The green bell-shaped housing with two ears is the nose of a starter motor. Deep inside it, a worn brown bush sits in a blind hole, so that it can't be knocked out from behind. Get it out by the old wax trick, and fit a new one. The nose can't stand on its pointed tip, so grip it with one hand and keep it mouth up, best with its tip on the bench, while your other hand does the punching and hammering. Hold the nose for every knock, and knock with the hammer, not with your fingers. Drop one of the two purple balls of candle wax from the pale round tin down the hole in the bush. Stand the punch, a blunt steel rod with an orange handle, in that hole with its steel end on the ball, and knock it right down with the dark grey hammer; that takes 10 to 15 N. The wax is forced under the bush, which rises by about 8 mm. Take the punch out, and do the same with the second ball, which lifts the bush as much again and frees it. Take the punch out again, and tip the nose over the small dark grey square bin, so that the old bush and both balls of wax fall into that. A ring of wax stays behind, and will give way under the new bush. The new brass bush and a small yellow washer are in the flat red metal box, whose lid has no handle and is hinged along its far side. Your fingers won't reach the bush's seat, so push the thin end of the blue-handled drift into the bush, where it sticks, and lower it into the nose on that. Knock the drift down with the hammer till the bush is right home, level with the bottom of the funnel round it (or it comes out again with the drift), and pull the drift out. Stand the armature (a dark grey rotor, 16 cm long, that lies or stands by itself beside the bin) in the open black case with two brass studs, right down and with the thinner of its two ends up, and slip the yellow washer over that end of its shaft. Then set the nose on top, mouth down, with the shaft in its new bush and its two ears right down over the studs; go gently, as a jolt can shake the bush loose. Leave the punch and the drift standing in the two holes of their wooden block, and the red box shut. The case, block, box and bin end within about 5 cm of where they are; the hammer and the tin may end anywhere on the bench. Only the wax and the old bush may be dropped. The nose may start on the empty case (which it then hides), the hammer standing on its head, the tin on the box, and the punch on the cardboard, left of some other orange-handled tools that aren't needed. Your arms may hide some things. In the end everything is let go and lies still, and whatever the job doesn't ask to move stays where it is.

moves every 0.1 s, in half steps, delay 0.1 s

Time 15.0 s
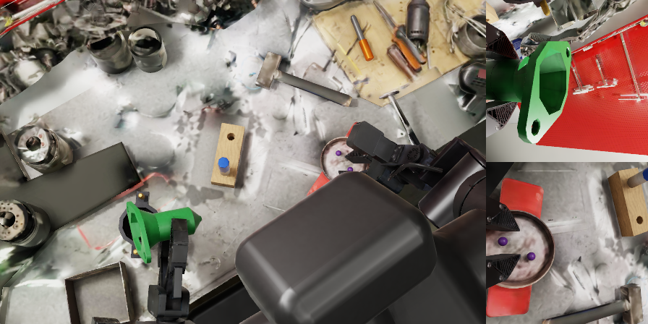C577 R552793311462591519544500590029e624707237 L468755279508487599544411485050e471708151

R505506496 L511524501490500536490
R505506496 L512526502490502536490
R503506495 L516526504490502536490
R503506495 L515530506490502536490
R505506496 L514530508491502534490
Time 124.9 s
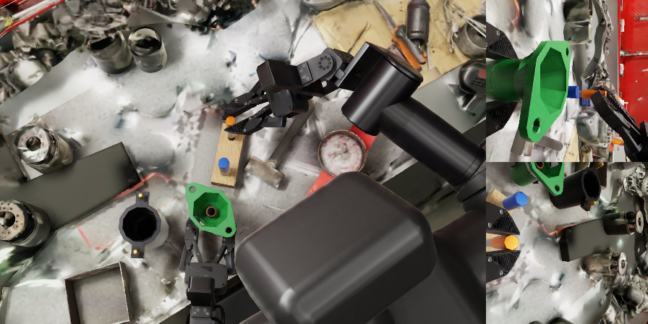C577 R490772327426564479472499596019e602724283 L482793289505525597600499495050e477721167

R504508502
R502512501
R502518501
R500514500
R500512500
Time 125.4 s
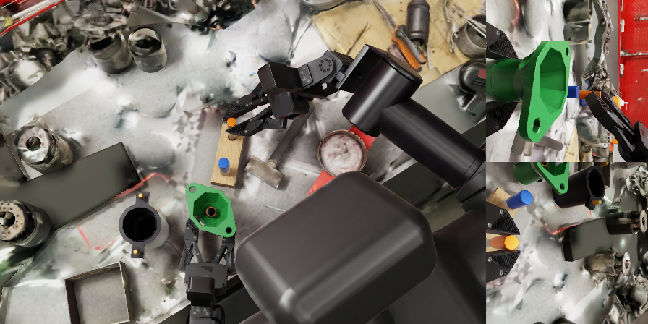C577 R490775327427564479472500596019e602724282 L482793289505525597600499495050e477721167

R500512500
R500514500
R500514500
R500514500
R500514500
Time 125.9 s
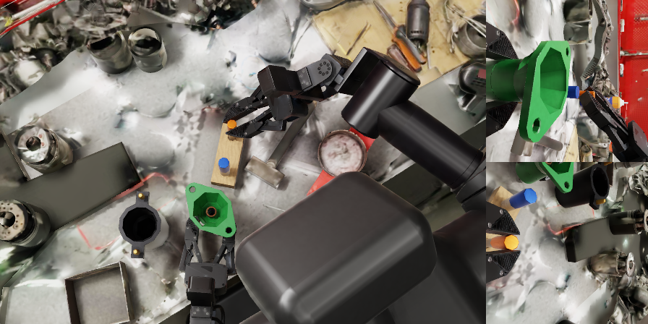C577 R490778327426564479472500596019e602725282 L482793289505525597600499495050e477721167

R500510500
R500504500
hold
hold
hold
R500500500498500499521 L492478482499498502490
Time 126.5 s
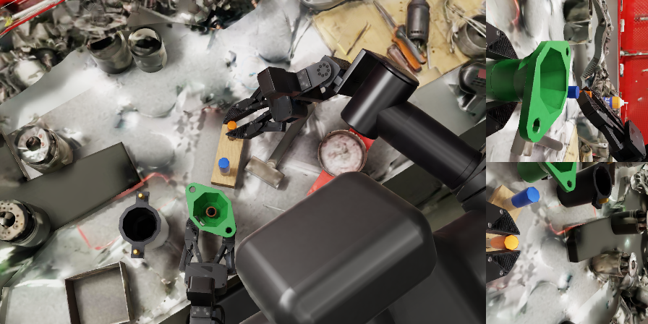C577 R490779327426564479472500596019e601725282 L482793289505525597600499495050e477720165

R500500500498500499521 L482454466500496504490
R500500500500500500516 L485446465
R500502500500500500506 L483450464504498505490
R500500500 L473456454504496509490
L470458446504496509490
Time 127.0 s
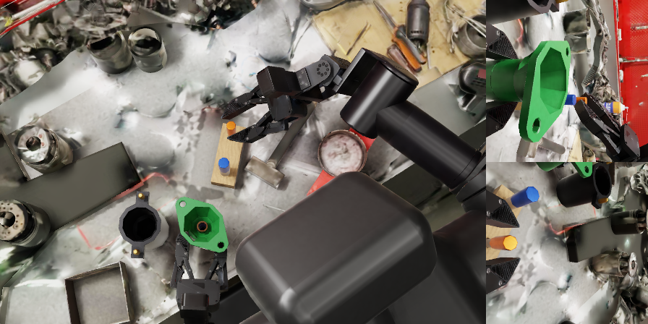C577 R490779327427564479472500596039e602725282 L476787277500529596600505498050e475713156

L486466467504498505490
R518484505 L482466470503498506490
R532470508 L470458463506496510490
R543464514 L462458452505496512490
R528478506 L479468471503498506490
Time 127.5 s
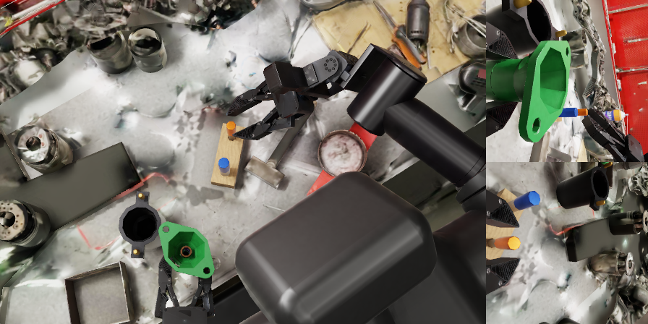C577 R494774328426564478472500596039e605723282 L468782265495529596599514501050e472705148

R537486495500500496500 L475466475504498509490e504474480
R553488481501498494500 L460460469504496514490e505470478
R563486479502498492500 L447460463503492515490
R542494484 L472468480504496509490
R542498481500500496500 L466472491505498512490
